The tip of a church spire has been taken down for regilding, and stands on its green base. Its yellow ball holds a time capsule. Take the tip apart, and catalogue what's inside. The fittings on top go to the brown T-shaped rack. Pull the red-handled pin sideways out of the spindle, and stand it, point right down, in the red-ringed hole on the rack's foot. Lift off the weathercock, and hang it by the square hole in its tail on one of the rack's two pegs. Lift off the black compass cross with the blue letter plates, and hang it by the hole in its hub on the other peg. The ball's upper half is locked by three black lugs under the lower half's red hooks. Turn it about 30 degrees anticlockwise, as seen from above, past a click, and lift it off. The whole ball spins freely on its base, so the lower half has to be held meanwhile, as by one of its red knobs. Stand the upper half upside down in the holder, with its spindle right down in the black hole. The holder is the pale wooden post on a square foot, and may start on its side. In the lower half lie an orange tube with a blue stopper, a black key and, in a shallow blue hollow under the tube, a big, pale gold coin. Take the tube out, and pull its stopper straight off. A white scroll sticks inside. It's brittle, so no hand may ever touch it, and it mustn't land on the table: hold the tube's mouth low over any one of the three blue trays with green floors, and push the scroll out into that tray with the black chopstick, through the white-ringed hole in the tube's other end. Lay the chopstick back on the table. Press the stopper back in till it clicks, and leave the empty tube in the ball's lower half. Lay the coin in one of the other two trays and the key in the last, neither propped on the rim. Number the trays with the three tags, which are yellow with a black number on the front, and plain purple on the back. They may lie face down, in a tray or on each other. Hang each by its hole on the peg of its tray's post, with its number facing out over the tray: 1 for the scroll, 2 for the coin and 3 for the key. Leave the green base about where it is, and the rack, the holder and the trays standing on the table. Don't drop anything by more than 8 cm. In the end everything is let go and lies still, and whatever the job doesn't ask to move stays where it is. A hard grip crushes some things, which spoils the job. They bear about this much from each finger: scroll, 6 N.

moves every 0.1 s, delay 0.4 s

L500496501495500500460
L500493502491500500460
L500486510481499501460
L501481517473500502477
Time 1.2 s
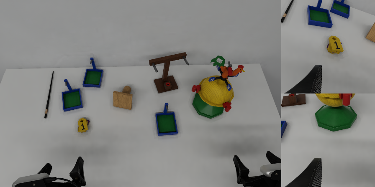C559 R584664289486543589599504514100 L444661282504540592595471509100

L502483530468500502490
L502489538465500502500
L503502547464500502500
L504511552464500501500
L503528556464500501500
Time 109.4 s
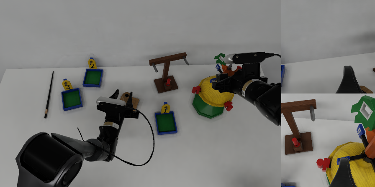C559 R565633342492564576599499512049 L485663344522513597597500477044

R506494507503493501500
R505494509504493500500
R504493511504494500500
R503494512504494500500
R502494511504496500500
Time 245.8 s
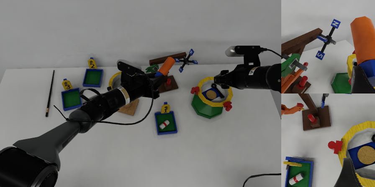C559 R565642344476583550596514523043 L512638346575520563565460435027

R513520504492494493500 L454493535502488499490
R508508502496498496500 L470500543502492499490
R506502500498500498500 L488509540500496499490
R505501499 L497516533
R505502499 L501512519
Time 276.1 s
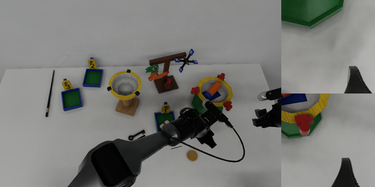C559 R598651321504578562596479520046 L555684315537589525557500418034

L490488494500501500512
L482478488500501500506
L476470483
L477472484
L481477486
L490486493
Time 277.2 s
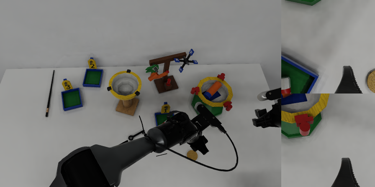C559 R598651321504578562596479520046 L546675308536590524556500417045

L500496500
L500498500
hold
hold
hold
L500505495500501500500
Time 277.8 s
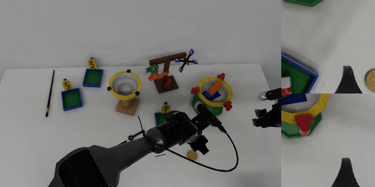C559 R598651321504578562596479520046 L546674308537590525556500417045

L501510489501502500500
L502519479501505499500
L502525472501506499500
L501523473501506499500
L500518478501505499500
L501509489501503498500
L501502496
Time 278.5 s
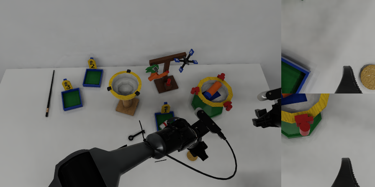C559 R598651321504578562596479520046 L546678303538589524553500415045

hold
hold
hold
hold
hold
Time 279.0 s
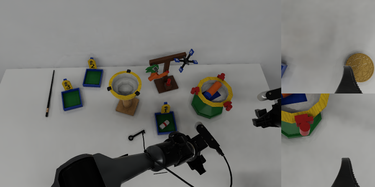C559 R598651321504578562596479520046 L546684296540589522549500413045

L501506501500500501500
L501511502
L502520502500500503500
L502529502499500504500
L501529503499500504500
L503524503
L503516503
L503511503
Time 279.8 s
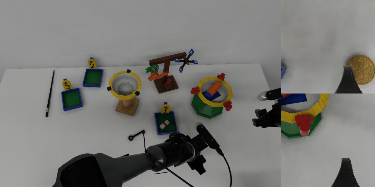C559 R598651321504578562596479520046 L546686296540589523549500413045

L502507503
L501506503
L501505502
L501505502
L501505502
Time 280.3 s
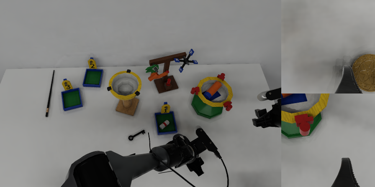C559 R598651321504578562596479520046 L547693296538590522548501412045

L501505502
L500503502
L500501502
hold
hold
hold
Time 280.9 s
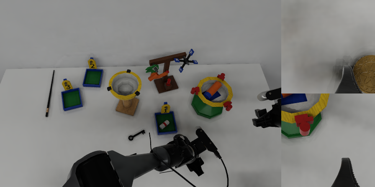C559 R598651321504578562596479520046 L547694296537590522548501413045

hold
L499501500499500500495
L500501500499500500495
L500500500500500500493
L500500499500500500493
L500500499500500500493
L499500500500500500493
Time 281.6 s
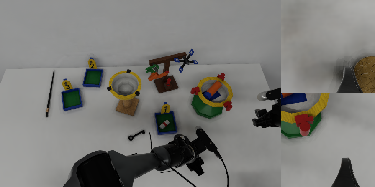C559 R598651321504578562596479520046 L547694297537590522549501413042

L499500500500500500495
L500500500500500500495
L500496499500500500506
L500492499
L500485499
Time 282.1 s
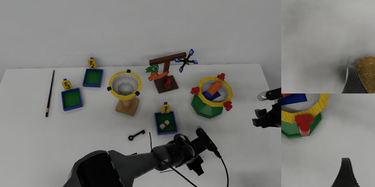C559 R598651321504578562596479520046 L547695297537590522549501413038

L500478498
L501476498
L501478498
L501486498
L501491497
L501493497
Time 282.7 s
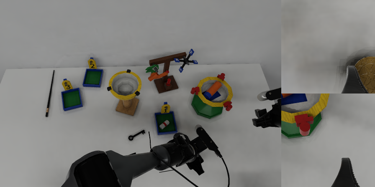C559 R598651321504578562596479520046 L547692297537590522549501413038

L501494497
L501493497
L501493497
L501495498
L501497498
hold
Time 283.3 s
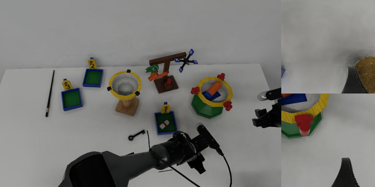C559 R598651321504578562596479520046 L547689297537590522549501413038

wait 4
L499491506500498499500
L497482513500496498500
L493463524501493496500
L489448532502489495500
L483436537503487493500
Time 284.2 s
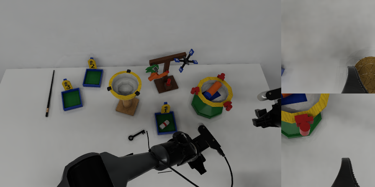C559 R598651321504578562596479520046 L547687296537590522549501413038

L478431537503486493500
L472430535504486493500
L468431533504485494500
L463440536503483495500
L459449540502481495500
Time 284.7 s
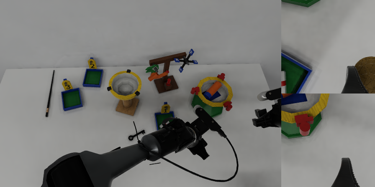C559 R598651321504578562596479520046 L544668305541587528558499419038

L453468550501478497500
L450483559500475498500
L445493564499472498500
L442499565498471498500
L439504563498471499500
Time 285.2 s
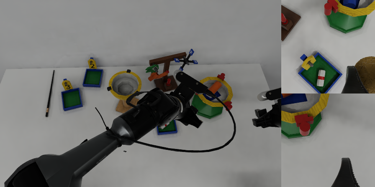C559 R598651321504578562596479520046 L531641319541581542575496434038

L436506560498471499500
L432506555498471499500
L429505552498471498500
L427507548498472498500
L426509544499472498500
